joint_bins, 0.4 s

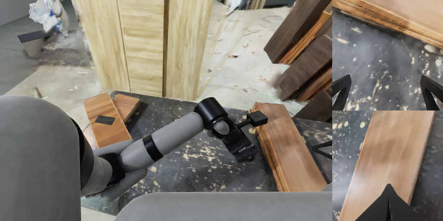R joints 44 55 64 -121 48 63 -56, 356 -442 119, 56 43 -71, 19 -90 -39, 0. L joints -18 9 -57 -116 11 73 -26, 358 -196 121, -3 -64 -77, -96 -18 19, 88. Torso joints 640. Base. Camera 64 62 608, 70 0 -72, 0 -100 -1

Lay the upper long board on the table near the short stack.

125 124 128 136 117 129 118 0 125 98 118 158 131 128 131 255 128 128 128 128
